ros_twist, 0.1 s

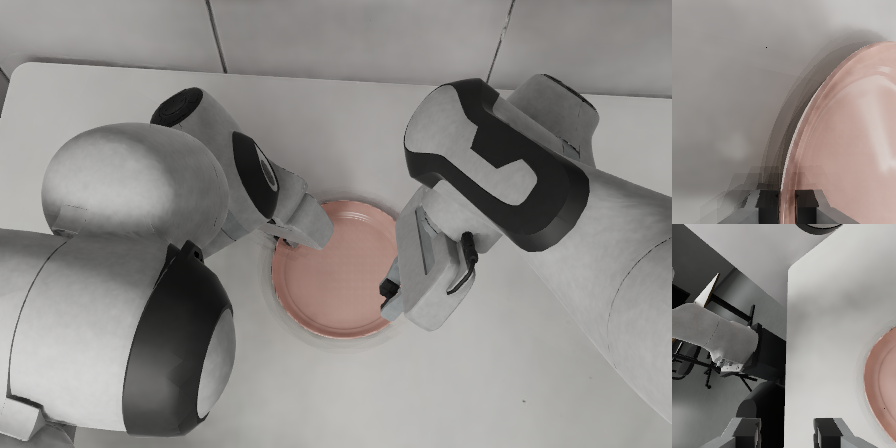R 377 -12 214, -57 53 -63, 75 3 -66, 28. L 511 127 20, -19 -40 -90, -38 -82 44, 9. Camera 149 32 1015, 36 2 -93, 7 -100 0

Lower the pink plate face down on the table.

right_twist: {linear: {x: 0.000, y: 0.000, z: 0.000}, angular: {x: 0.00, y: 0.00, z: 0.00}}
right_gripper: {position: 0.031}
left_twist: {linear: {x: -0.003, y: 0.001, z: -0.001}, angular: {x: 0.00, y: 0.00, z: 0.00}}
left_gripper: {position: 0.011}
